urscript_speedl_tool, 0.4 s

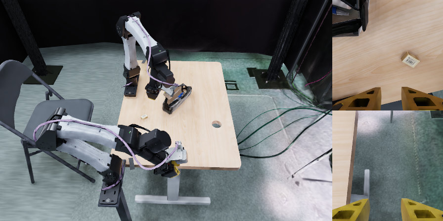R 41 814 462, 69 72 -2, -4 1 -100, 29. L -59 825 867, -11 99 0, -35 -4 -94, 19. Camera 953, 0 73 68, 100 0 0

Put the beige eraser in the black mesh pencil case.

speedl(in_tool([0.000, 0.000, 0.000, 0.00, 0.00, 0.00]), a=5) # right
rq_move(175) # right
speedl(in_tool([-0.051, 0.053, 0.070, 0.06, 0.04, 0.66]), a=5) # left
rq_move(207) # left
